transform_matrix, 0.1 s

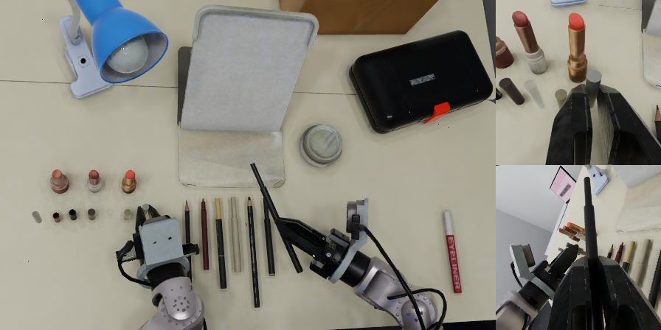R 298 -33 98, 55 82 -15, 37 -40 -83, 8. L 320 158 50, 88 25 -41, 27 -96 -2, 9. Camera 142 206 874, 29 -23 -93, -2 -97 23
right matrix: 0.746 0.375 0.550 0.298 -0.403 -0.403 0.822 -0.033 0.530 -0.835 -0.150 0.098; gripper: 0.008
left matrix: 0.403 0.266 0.876 0.320 0.096 -0.964 0.248 0.158 0.910 -0.016 -0.414 0.050; gripper: 0.009

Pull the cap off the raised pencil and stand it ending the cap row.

right matrix: 0.758 0.239 0.607 0.298 -0.561 -0.236 0.793 -0.027 0.333 -0.942 -0.045 0.091; gripper: 0.000
left matrix: 0.411 0.252 0.876 0.318 0.097 -0.968 0.233 0.152 0.906 -0.011 -0.422 0.032; gripper: 0.000
